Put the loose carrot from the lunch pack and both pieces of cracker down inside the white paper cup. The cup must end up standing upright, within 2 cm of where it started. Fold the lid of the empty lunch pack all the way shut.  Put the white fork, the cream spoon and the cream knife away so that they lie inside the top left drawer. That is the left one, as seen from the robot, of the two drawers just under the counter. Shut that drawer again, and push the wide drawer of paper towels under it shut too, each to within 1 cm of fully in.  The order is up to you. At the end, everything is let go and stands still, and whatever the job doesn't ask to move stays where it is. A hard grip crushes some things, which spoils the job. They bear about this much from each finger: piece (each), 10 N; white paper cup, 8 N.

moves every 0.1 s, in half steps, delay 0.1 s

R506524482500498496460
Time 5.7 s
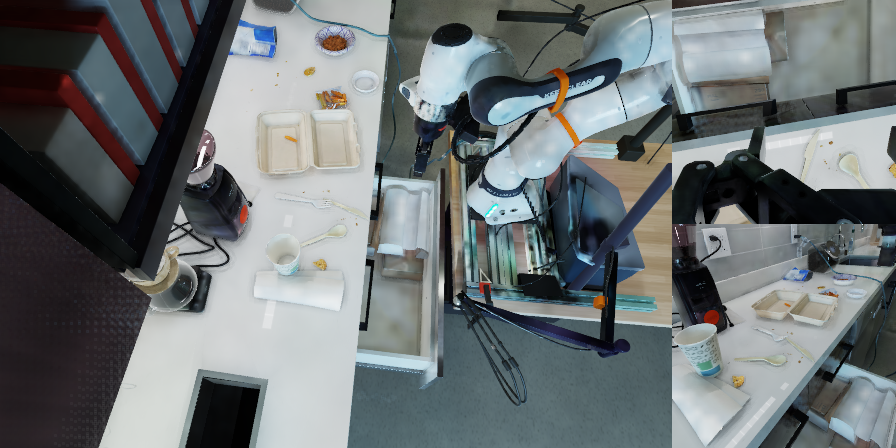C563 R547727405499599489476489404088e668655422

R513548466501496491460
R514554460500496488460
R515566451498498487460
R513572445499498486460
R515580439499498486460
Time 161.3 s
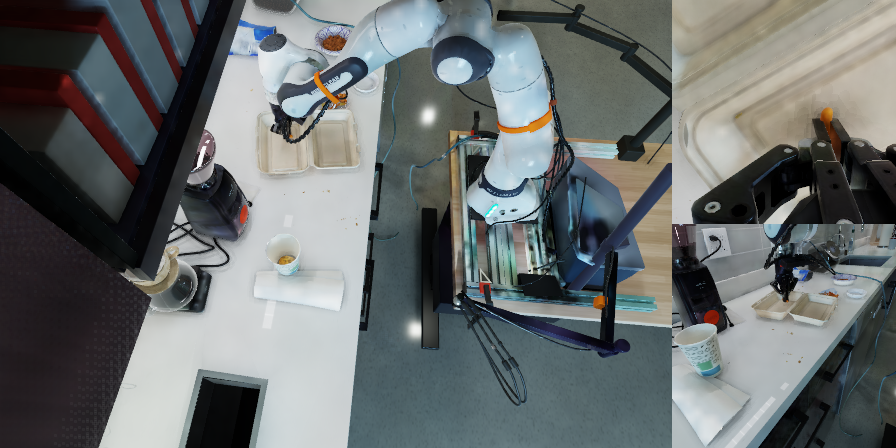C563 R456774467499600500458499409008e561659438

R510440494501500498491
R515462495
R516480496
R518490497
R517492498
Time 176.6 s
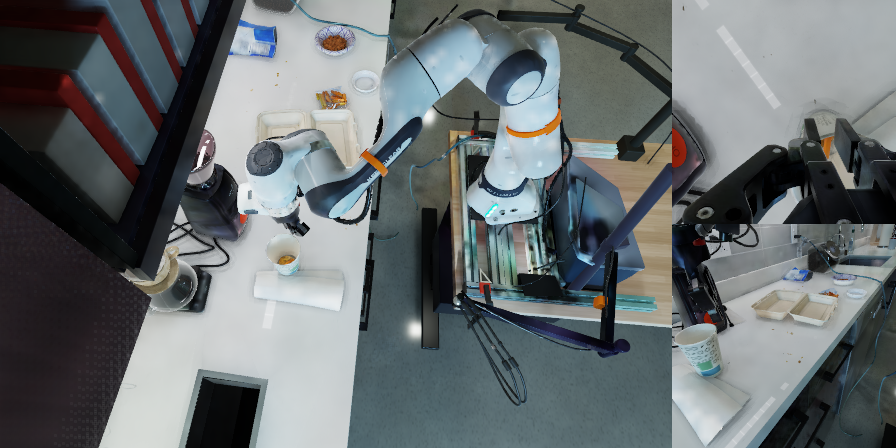C563 R468751374503599512575505434020e571651415

R556500579512490500500
R557498582512488503500
R559500585512488503500
R563502595515486502500
R552502577510488503500
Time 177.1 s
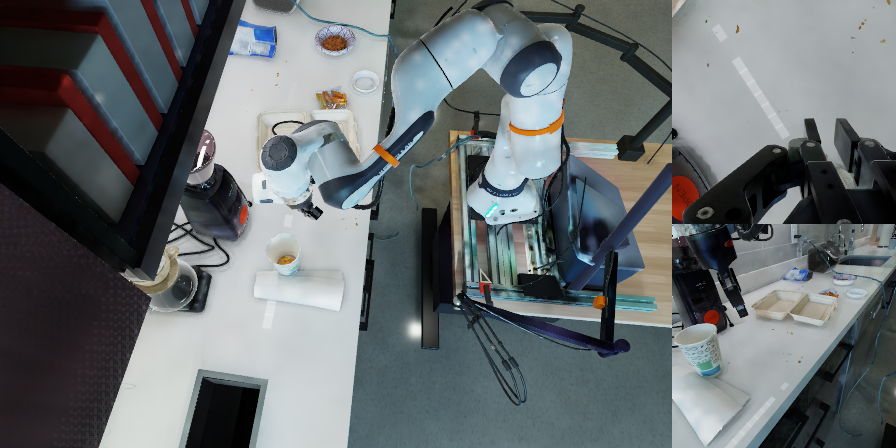C563 R476752388505598522578510438020e578647417

R552504577510488503500
R553506580510488503500
R557508589512486503500
R548506572509488505500
R550506573512486507500
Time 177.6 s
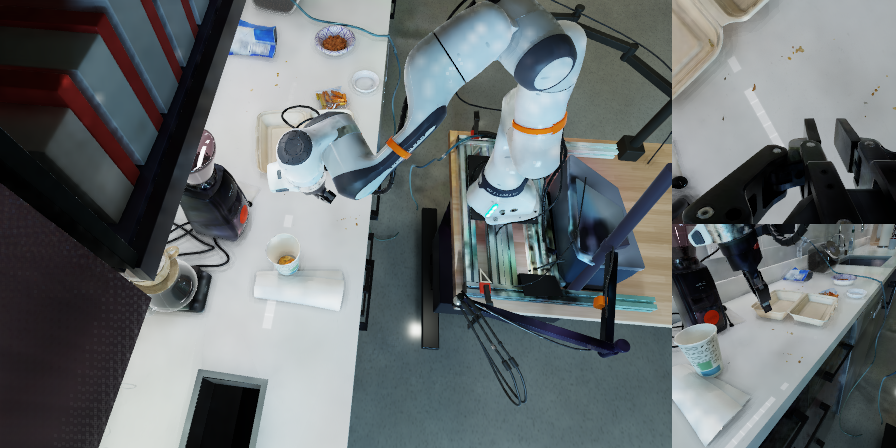C563 R483754402506595531581514442020e584644418

R552506577516484509500
R558508587518482508500
R548506565512486507500
R549508566515486511500
R551508571518484513500
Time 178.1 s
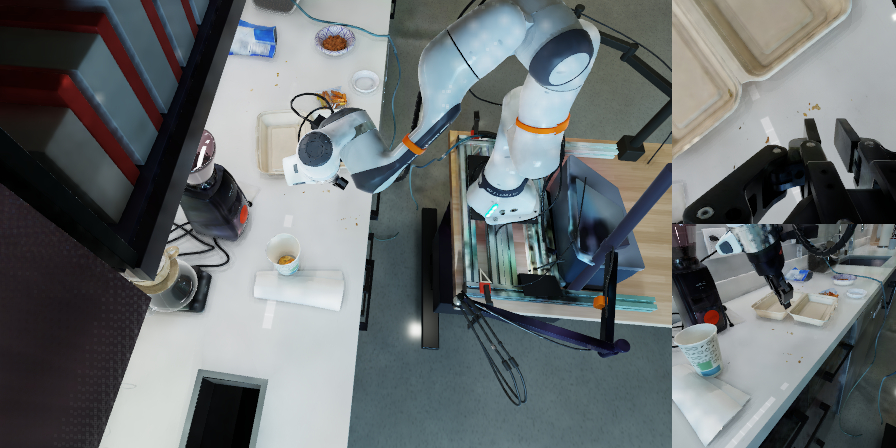C563 R490755415502590543584521450020e591641419

R555512581522482513500
R562516585524482514500
R565516587524482514500
R564516584522482513500
R567516583522482513500
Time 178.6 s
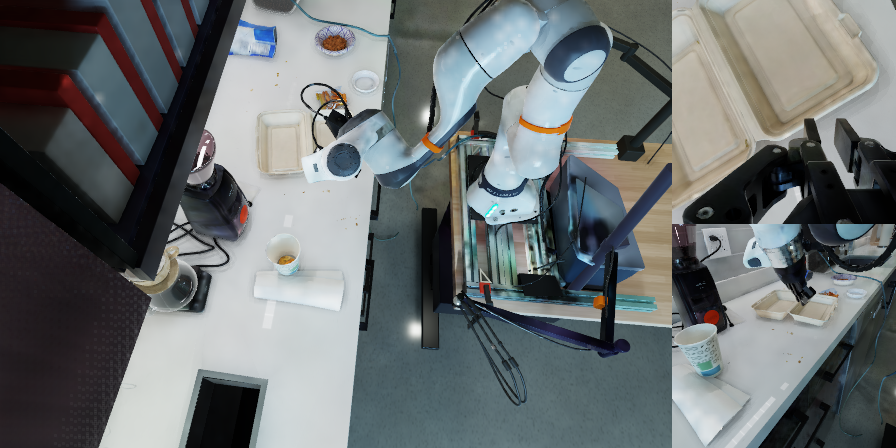C563 R497758431492580560587535465020e598639419

R567518583522482513500
R566518581522482513500
R567520579521482512500
R567520579521482512500
R567522576521482512500
